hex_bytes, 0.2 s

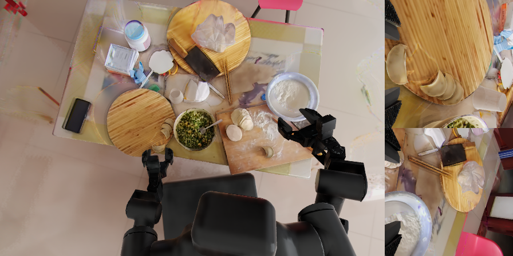R 377 890 200, -31 58 75, 92 0 38, 82. L -168 1115 69, -8 67 74, 100 1 9, 69. Camera 1149, 0 99 15, 100 0 0

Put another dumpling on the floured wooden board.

8008008008008008000007CF7FE889800800800283
